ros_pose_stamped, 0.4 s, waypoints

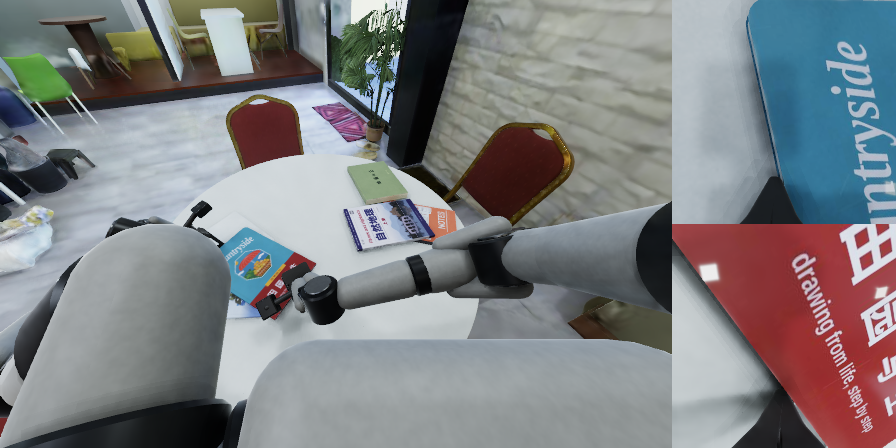R 376 159 11, 40 23 -89, 74 50 46, 0. L 512 413 32, 35 -57 -74, -64 -73 25, 0. Base. Camera 64 60 590, 69 0 -72, 0 -100 0
right_pose: {position: {x: 0.3763, y: 0.1590, z: 0.0111}, orientation: {x: 0.459, y: 0.857, z: 0.199, w: 0.124}}
right_gripper: {position: 0.0000}
left_pose: {position: {x: 0.5121, y: 0.4125, z: 0.0325}, orientation: {x: 0.888, y: -0.289, z: 0.272, w: 0.231}}
left_gripper: {position: 0.0000}
base: {forward: 0.0000, left: 0.0000, turn_left: 0.000}

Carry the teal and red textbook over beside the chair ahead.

right_pose: {position: {x: 0.3785, y: 0.1620, z: 0.0247}, orientation: {x: 0.457, y: 0.856, z: 0.203, w: 0.127}}
left_pose: {position: {x: 0.5148, y: 0.4091, z: 0.0481}, orientation: {x: 0.886, y: -0.293, z: 0.275, w: 0.232}}
